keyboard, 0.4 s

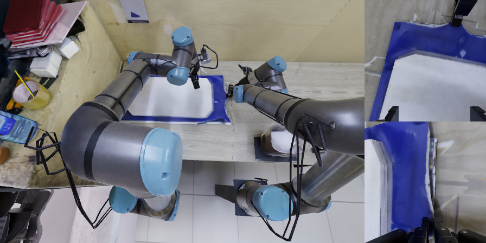R 249 863 469, -47 88 -1, 88 47 1, 9. L 51 749 498, 20 98 5, 17 2 -98, 87. Camera 892, -3 94 34, 100 3 0

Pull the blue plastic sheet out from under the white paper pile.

R> x9 L> d32 f29 s13 e5 j1
